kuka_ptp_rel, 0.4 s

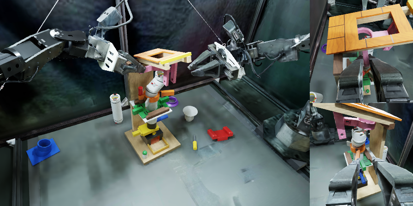R joints -60 -21 50 -75 -51 59, 214 -145 280, 17 97 -14, 98 -18 0, 20. L joints 43 2 4 -58 49 57, 237 13 313, -8 -88 -46, -97 -4 24, 8. Camera -225 189 633, 67 -32 -67, -42 -91 1

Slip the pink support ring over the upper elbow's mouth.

R: GRIP(20.5)
L: PTP_REL {A1 0.05, A2 0.07, A3 -0.10, A4 -0.02, A5 0.08, A6 0.04}
L: GRIP(0.0)
